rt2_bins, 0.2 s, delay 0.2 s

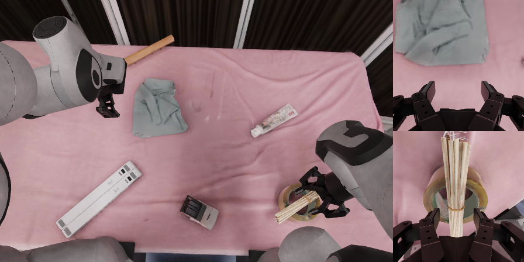R 200 -313 82, -23 34 -91, -83 -56 0, 52. L 452 257 106, 1 -14 -99, -100 -5 0, 70. Camera 90 1 853, 36 1 -93, 6 -100 1

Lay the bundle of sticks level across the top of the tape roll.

0 138 122 153 128 128 128 100 128 128 128 128 128 128 45
